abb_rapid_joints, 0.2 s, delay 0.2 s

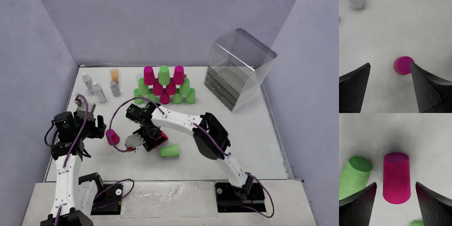R joints 60 128 108 -67 -8 -71, 230 66 66, -9 11 -99, 76 64 0, 62. L joints 15 43 32 -23 25 16, 260 313 162, 84 -20 -51, -23 -97 0, 66. Camera -168 1 946, 53 -1 -85, -1 -100 0
T_ROB_R: MoveAbsJ [60.0,128.1,107.9,-66.6,-8.4,-70.6], vmax, fine, tool0;
T_ROB_R: g_MoveTo 61.8;
T_ROB_L: MoveAbsJ [15.5,42.7,31.6,-22.8,25.4,15.6], vmax, fine, tool0;
T_ROB_L: g_MoveTo 65.7;

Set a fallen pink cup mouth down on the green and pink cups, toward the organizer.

T_ROB_R: MoveAbsJ [60.0,129.1,102.9,-60.3,-8.3,-70.5], vmax, fine, tool0;
T_ROB_R: g_MoveTo 62.1;
T_ROB_L: g_MoveTo 65.8;
